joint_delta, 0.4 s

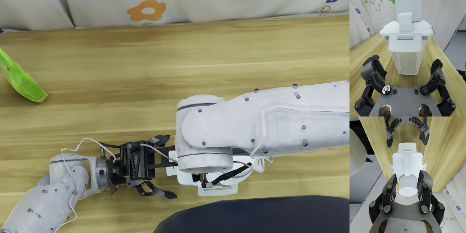R joints 22 -73 -20 -112 7 3 73, 286 -15 223, 0 1 -100, 100 -2 0, 55. L joints 71 -59 -41 -72 96 -44 50, 284 25 93, 3 -100 -1, -100 -3 0, 120. Camera 186 35 1033, 22 -2 -97, -8 -100 0

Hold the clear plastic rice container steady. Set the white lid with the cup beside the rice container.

R480479441509471511450499 L443461566553495510514460
